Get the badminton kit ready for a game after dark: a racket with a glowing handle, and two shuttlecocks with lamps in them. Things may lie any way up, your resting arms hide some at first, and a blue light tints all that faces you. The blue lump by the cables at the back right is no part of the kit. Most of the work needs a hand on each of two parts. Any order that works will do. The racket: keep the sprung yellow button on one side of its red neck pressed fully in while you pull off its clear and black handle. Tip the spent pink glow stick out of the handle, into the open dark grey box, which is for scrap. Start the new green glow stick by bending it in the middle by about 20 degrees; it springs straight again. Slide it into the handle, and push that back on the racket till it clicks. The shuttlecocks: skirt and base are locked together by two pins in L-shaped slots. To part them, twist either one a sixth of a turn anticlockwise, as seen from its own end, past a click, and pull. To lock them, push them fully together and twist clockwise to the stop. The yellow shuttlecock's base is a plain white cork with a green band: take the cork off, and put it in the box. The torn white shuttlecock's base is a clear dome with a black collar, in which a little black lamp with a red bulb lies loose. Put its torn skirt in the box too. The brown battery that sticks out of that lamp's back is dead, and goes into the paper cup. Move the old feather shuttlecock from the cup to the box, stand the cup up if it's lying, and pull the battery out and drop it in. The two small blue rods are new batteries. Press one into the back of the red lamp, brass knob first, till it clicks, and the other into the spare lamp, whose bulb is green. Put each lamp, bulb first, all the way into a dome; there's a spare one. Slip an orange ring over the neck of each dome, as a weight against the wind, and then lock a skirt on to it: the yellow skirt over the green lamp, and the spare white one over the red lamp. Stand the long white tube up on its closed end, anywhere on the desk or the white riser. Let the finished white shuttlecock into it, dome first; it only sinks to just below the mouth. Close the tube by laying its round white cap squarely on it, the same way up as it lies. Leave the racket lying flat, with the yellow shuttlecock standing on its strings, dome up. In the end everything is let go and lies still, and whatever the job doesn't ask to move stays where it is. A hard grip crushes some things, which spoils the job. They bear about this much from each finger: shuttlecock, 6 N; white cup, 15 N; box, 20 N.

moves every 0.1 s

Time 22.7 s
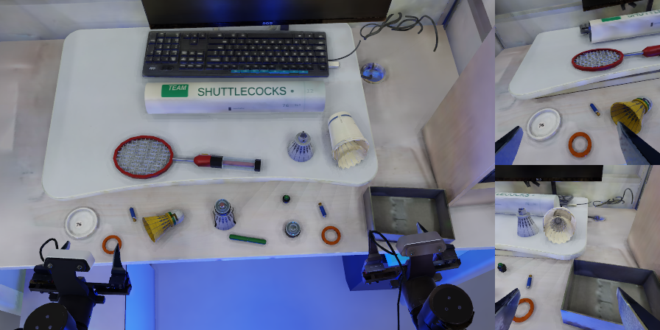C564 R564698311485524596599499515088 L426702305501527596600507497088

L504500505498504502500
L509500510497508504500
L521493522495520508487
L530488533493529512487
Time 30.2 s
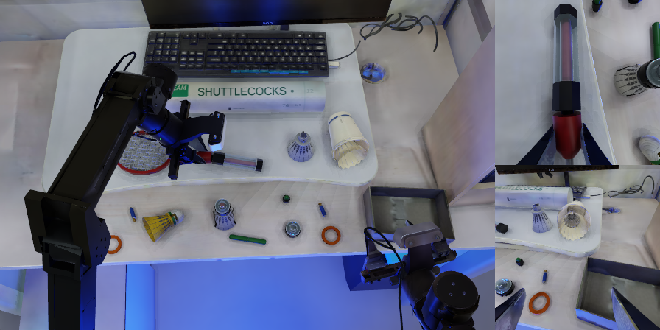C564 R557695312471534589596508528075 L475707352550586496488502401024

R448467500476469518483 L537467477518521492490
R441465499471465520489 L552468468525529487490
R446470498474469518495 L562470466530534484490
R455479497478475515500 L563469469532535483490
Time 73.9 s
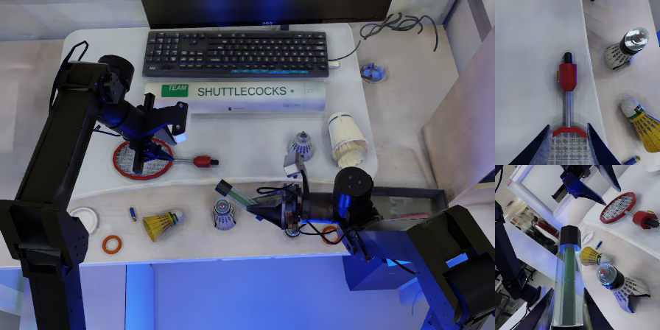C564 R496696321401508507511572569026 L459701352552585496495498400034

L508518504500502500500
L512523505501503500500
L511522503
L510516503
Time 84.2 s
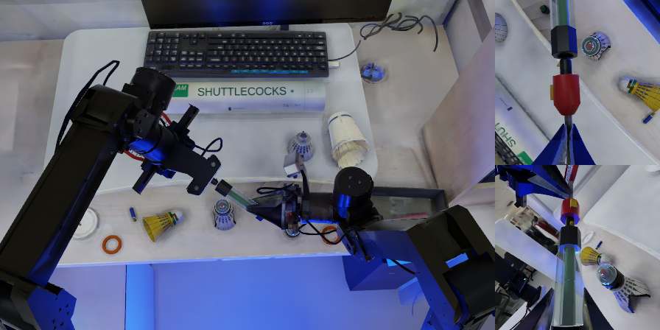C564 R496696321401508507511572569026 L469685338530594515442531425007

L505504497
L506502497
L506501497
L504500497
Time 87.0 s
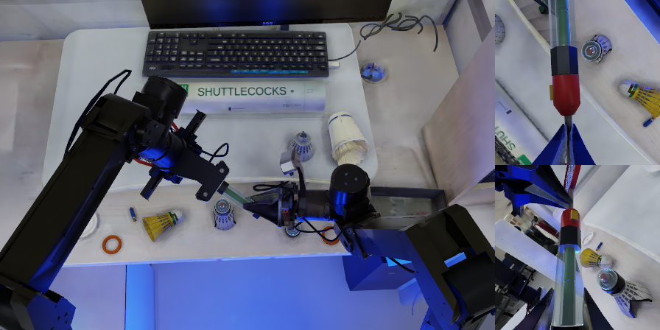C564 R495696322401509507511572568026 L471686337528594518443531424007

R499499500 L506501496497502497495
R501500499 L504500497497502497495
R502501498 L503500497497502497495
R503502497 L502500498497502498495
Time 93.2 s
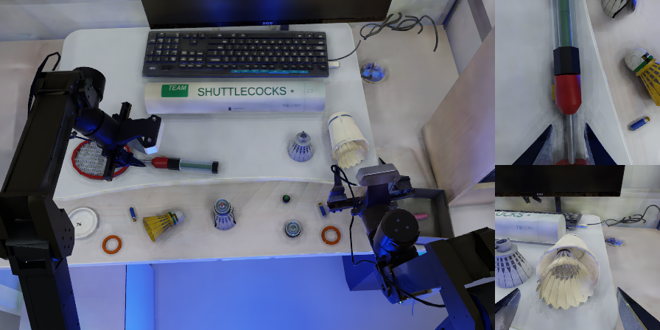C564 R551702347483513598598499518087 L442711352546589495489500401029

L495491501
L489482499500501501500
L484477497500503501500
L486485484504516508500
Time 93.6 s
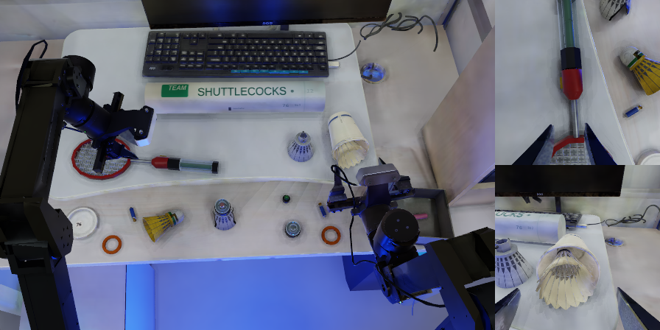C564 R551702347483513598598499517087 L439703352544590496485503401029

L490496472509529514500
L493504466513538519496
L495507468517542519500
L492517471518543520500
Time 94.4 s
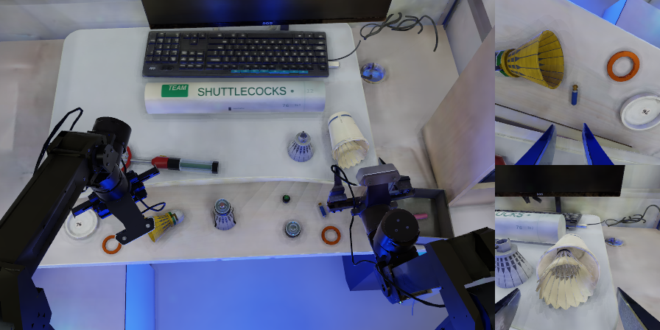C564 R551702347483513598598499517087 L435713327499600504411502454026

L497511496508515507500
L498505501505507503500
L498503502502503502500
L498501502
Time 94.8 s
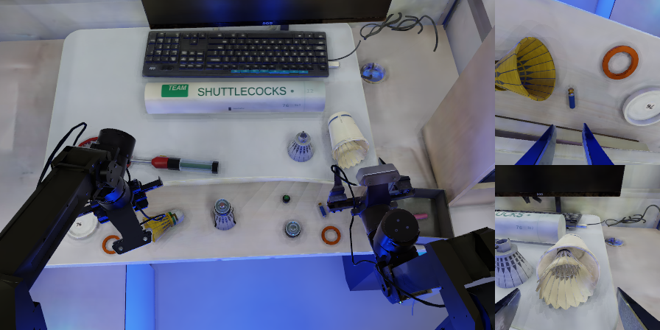C564 R551702347483513598598499517087 L435715327497599510407501462026

L498501500
hold
hold
hold
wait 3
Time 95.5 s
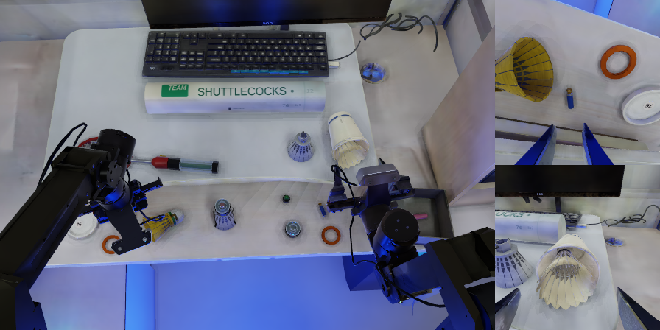C564 R551702347483513598598499517087 L435715327496599510407500463026

hold
R499501504 L500505501
R498501509 L500511502
R496501519500501500500 L500521504
R495502526 L500529505
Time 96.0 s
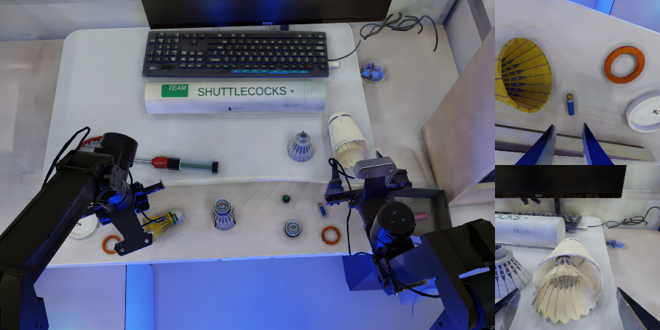C564 R550702352483512598599499517087 L435720327496599510407500463026

R496504524 L500527505
R497505518 L500521505
R498504513 L499515504
R498503510 L499512502
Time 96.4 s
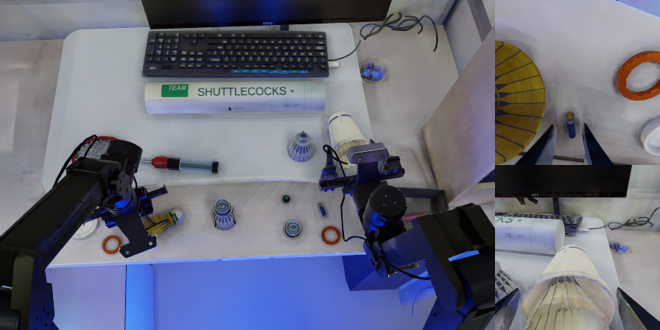C564 R549703358484512598599499517087 L435727329496599510407500463026

R499502505 L499507501
R499502502 L499504500
L499502500
L499502500
L499502500
L499502500
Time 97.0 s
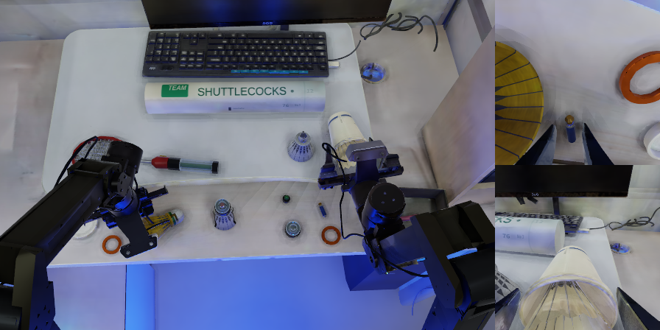C564 R548703359484513598599499517087 L435728329496599511407500463026

L499502500
L499502500
hold
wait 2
R500502499
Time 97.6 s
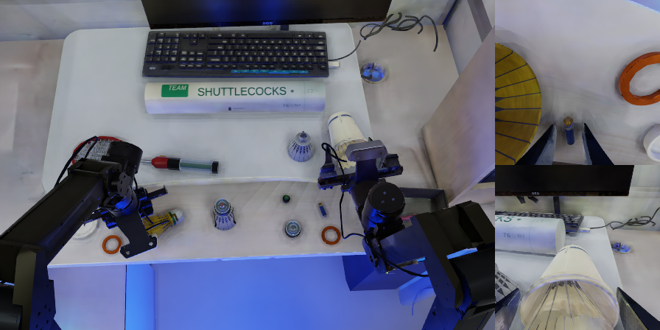C564 R548704359483513598599499517087 L435729329496599510407500463026

R500504497
R501502498
hold
R500497499
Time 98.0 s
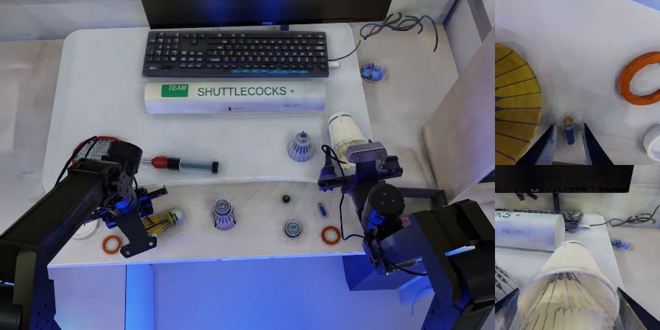C564 R549705359483514598599499517087 L434729329496599510407500463026

R499498499
hold
R500498500
R500498500
R500498499
R500498499
R500498500
R500498500
R500498500
R499498500
R500498500
R500498499
R500498500
L500500500500501500475
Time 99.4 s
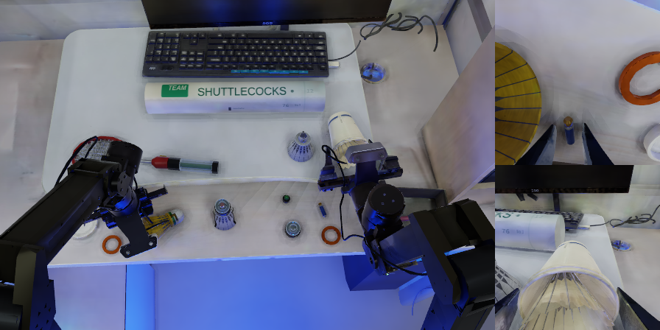C564 R549705359483514598599499517087 L434729329496599510407500463026

L500500500500501500475
L499500499500500500488
L500500499500500500494
L500500499500500500495
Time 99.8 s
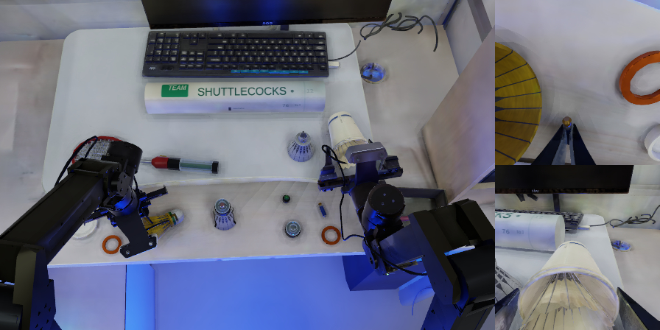C564 R549705359483514598599499517087 L435729329496599510407500463007

L500500500500500500494
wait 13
R500500500499500500495
R499500500499500500495
hold
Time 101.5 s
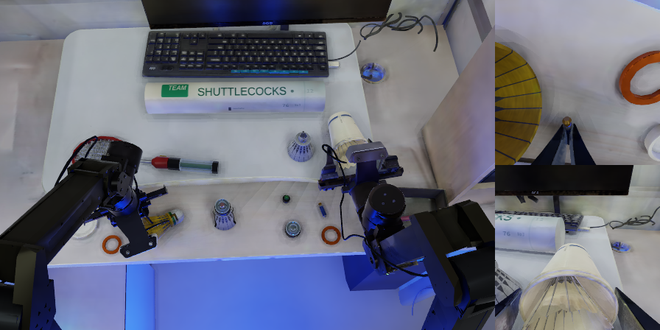C564 R549704359483513598599499517083 L435729329496599510407500463007

R500502500
hold
hold
R500502500
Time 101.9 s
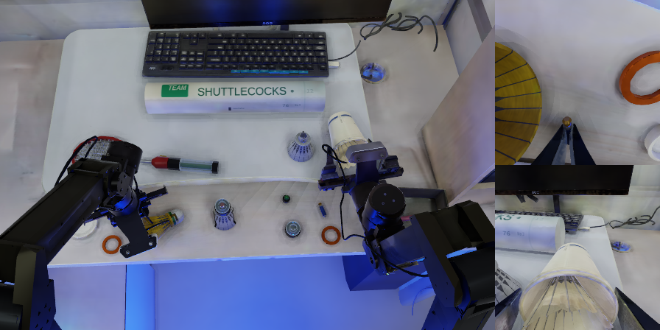C564 R549704359483514598599499517083 L435729329496599510407500463007

R500502500
hold
hold
hold
R500501500500500500495
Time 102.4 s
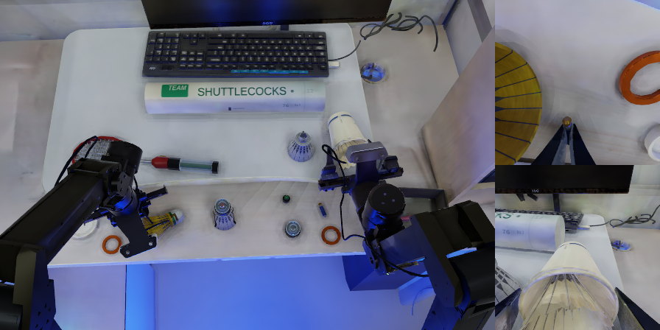C564 R549704359483514598599499517083 L435729329496599510407500463007

R500500500500500500495
hold
hold
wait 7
R499500500500500500495
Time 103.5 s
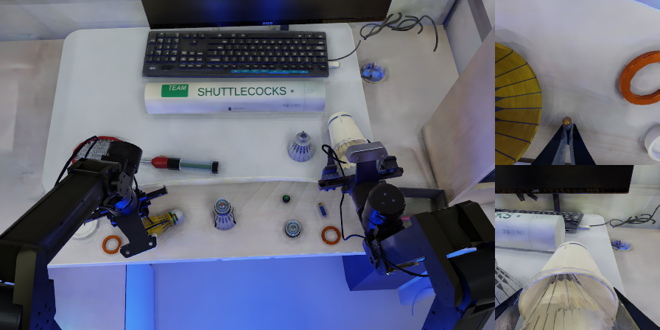C564 R549704359483514598599499517078 L435729329496599510407500463007

R500500500500500500495
hold
hold
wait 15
R500495500499500500500 L500493499
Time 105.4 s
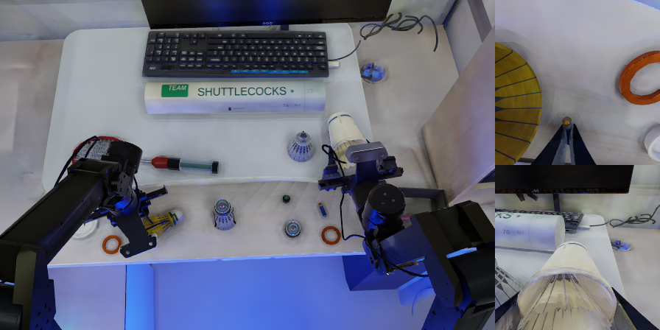C564 R549704359483514598599499517075 L435729329496599510407500463007

R500489499497500500500 L500487499500499500494
R499479498487500498500 L499481498499487498494
R499474497477500497500 L498479499500475496494
R499479495468500496500 L497482497499460494494
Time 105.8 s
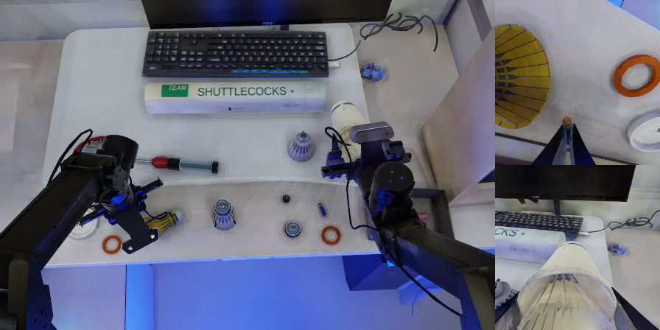C564 R548691359484528594598499517075 L434723328496600509416501446007

R500491490462500495500 L498484495498450492495
R500498487460500494500 L498487495498444491495
R501499486460500495500 L498490495499443491495
R501504486461500495500 L499494496499443492495
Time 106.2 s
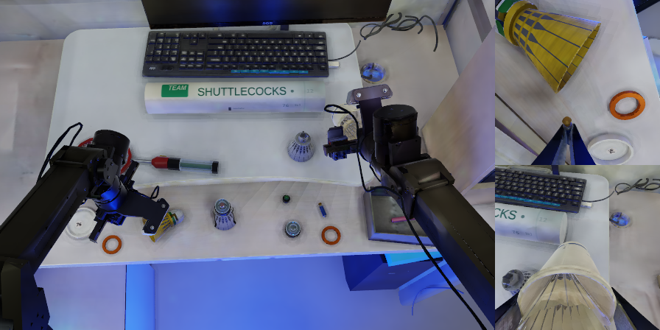C564 R548685358487567573598499518075 L432720326499600505468505405007

R502509485461500495500 L499496496499443491495
R501513484462500494500 L499500497499442491495
R501515484462500495500 L499503497499442491495
R501518484463500495500 L499507498499444491495
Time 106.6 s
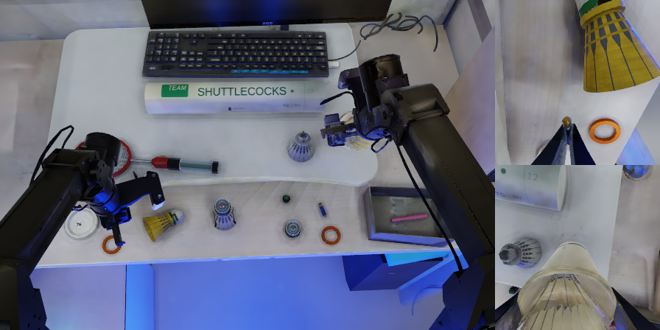C564 R548687356494593536598500519075 L431721324503600504539503408007

R502520483464500495500 L499508499500447491495
R502516484472500496500 L500510501501461494494
R502511485480500497500 L501513502501474496495
R502504490489500498500 L502512503501487497494
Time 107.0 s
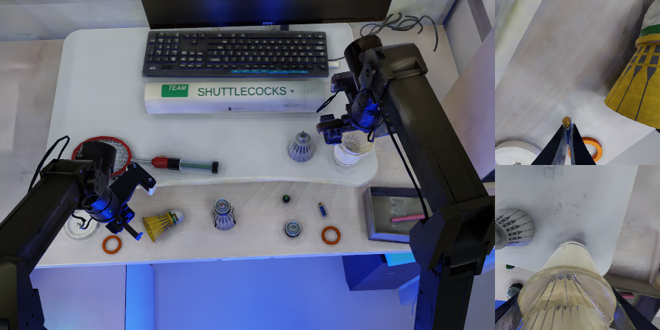C564 R548692353499600507598500519075 L431726323506600506575500433007

R501502493494500499500 L502512503501494498494
R501501495497500500500 L502506503501498499494
R501501496 L502502503
R501501497 L502499503
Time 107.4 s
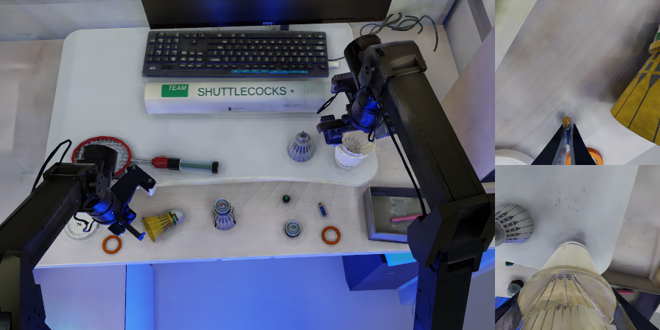C564 R548692353499600505598500518075 L431728323506600506577499436007

R500501497 L502499503
R500501497 L502499502
R500501497 L502499502
R500501497 L502499503
R500501497 L502499503
R500501497 L502499503
R500501497 L502499503
R500501498 L502499503
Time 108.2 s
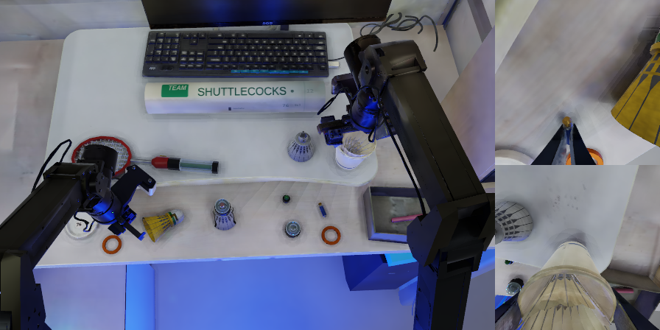C564 R548692352499600504598500518075 L431728323506600506577499436007

L502499502
hold
hold
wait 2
R500503499 L500500500501500500514
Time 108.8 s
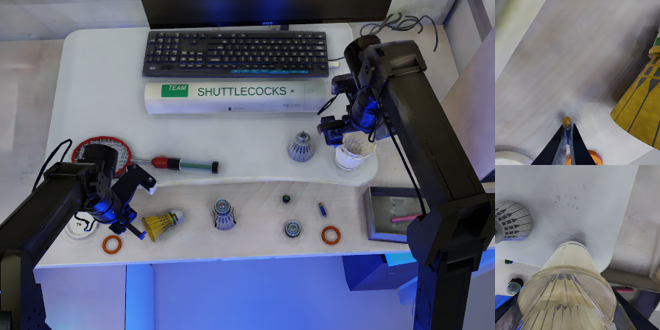C564 R549692352499600503598500518075 L431728323507600507577499436008

R500505500499500499500 L500500500501500500511
R500506501 L500500500500500500507
R500507502499500500500
R500507502 L500493499
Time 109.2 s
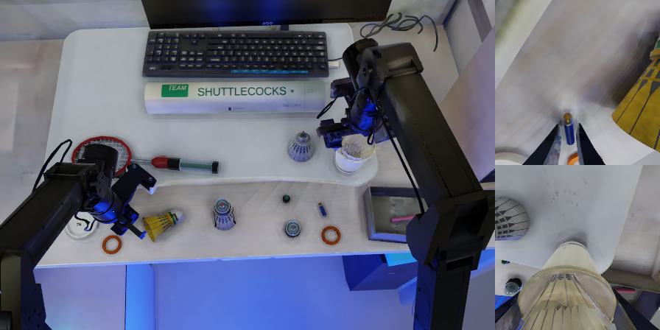C564 R549695351500600501598500518075 L431728324507600507577500436017

R500507502 L500487499
R500504502 L502471498500501499500
R500501502 L505458497501502499500
R499500502501500500506 L522451493503509496534
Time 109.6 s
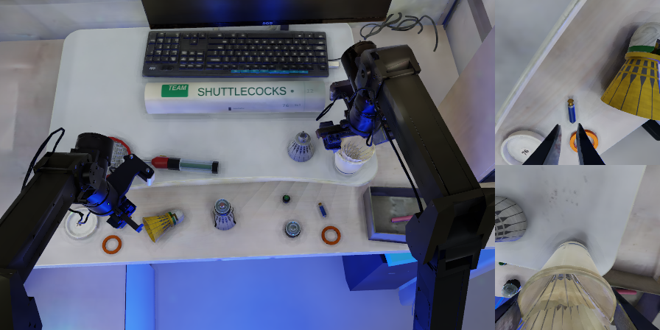C564 R549696351500600501598500518076 L433716325508599510575500434024

R499500502501500500506 L538452488504515494534
R500500502501500500511 L543477486504518492522
R500500501501500500508 L539501486505518492505
R500496502504500501500 L524515491503512495500
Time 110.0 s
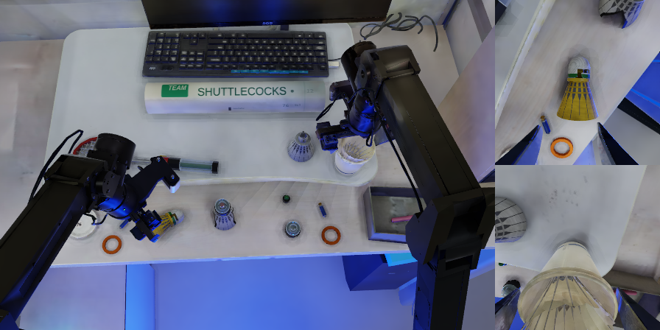C564 R549697351500600501598500518087 L448710320519597512561498421052

R500491502508499501500 L513513497503507497500
R499483503513498502500 L504507501503503499500
R499480504517497503500 L502502501
R499477504522495504500
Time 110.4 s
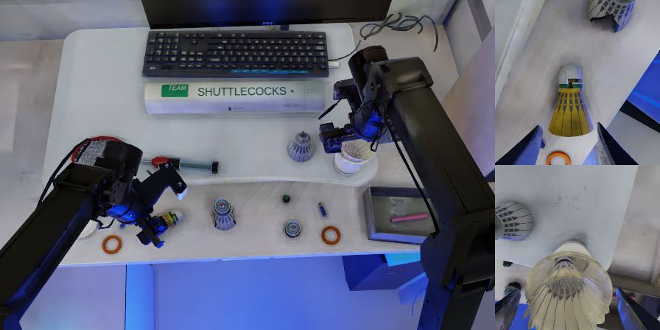C564 R549693350497599512598500520087 L450713320521597514558499418052

R499473505527494505500
R498476507524495504500
R498481508518497503500
R499491507510498502500
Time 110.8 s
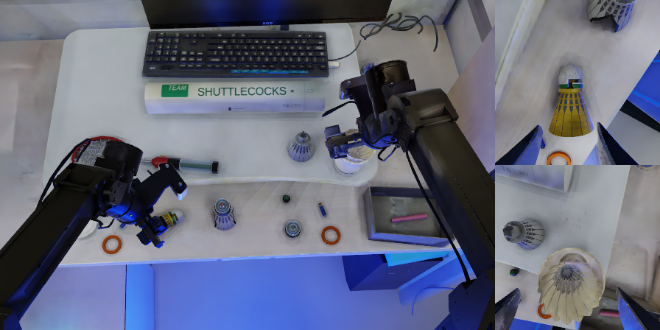C564 R548686350490592537597500526087 L450712320521597514557499418052

R500494505505499501500
R500496504503500500500
R500497503
R500496503
R500496503
R500497503
R500496503
R500496503
R500496503
R500496503
R500497503
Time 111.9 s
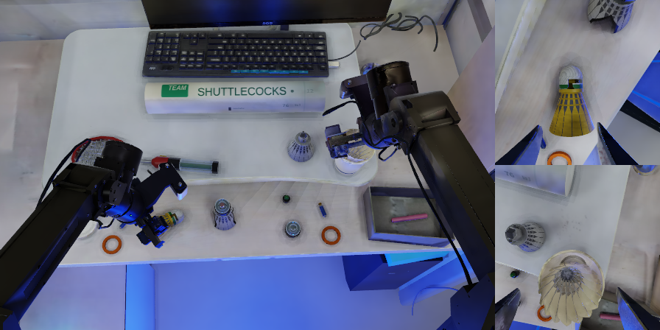C564 R548685351490592539597500526087 L450712320522597514557499418052

R500497503
R501497502
R501498501
R500498501
R500498501
R500498501
R501498501
R501498501
R500498501
hold
R501498501
R501499501
R501502501 L502505501
R501506500 L503510502
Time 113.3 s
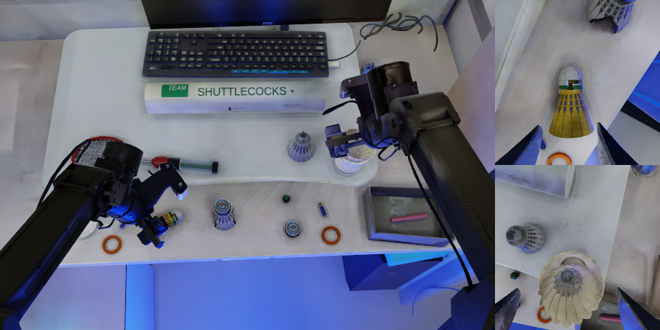C564 R548685351490591540597500526087 L450713320522597514557499418052

R501510500 L507521505500502500500
R502511501 L509529507499503500500
R502509502 L508526507
R501506502 L506520506
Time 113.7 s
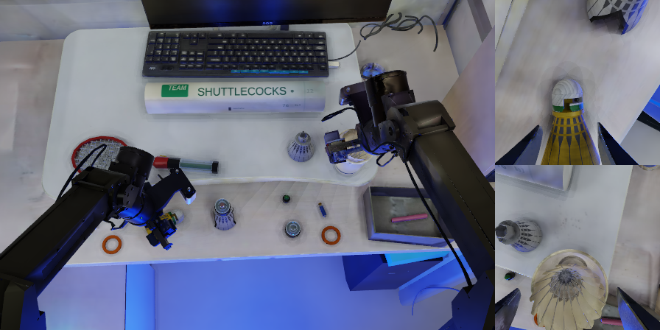C564 R549690351490591539597500526087 L453722322522597513555499416052

R500502502 L504514504
L503512502
L502507501
L501503501
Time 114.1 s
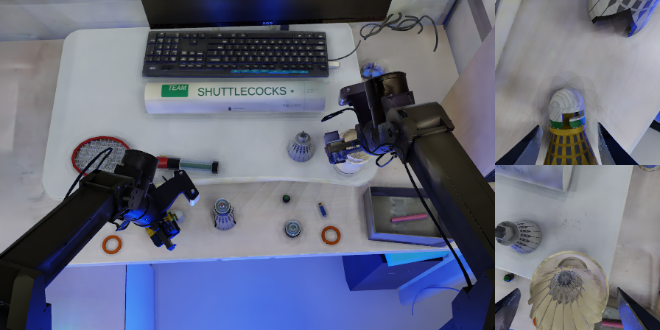C564 R549691351490591540597500526087 L454725323523597513554499416052

hold
hold
hold
hold
hold
